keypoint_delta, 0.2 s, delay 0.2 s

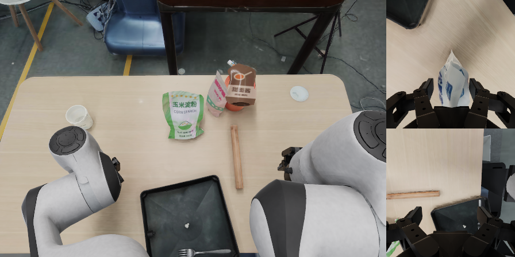R 202 562 91, 1 100 0, -4 0 -100, 85. L -289 765 145, -13 99 -6, -74 -13 -66, 55. Camera 882, -1 92 39, 100 1 0

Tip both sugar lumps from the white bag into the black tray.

L509431503503500503496499498
